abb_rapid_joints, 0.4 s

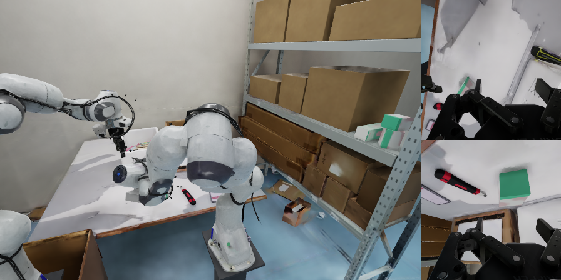R joints -17 -40 85 -156 -15 145 108, 317 -119 159, 63 -40 -66, 54 84 0, 88. L joints -23 7 -12 -110 2 117 35, 483 50 276, 0 0 -100, 95 31 0, 88. Camera -607 -98 808, 86 -29 -41, -32 -95 0
T_ROB_R: MoveAbsJ [-17.3,-40.3,84.7,-155.8,-15.4,144.9,107.6], vmax, fine, tool0;
T_ROB_R: g_MoveTo 88.4;
T_ROB_L: MoveAbsJ [-23.3,6.8,-12.2,-110.1,1.8,117.2,34.9], vmax, fine, tool0;
T_ROB_L: g_MoveTo 88.2;

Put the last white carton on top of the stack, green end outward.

T_ROB_R: MoveAbsJ [-22.8,-41.0,90.8,-153.5,-16.4,146.9,109.3], vmax, fine, tool0;
T_ROB_L: g_MoveTo 88.4;
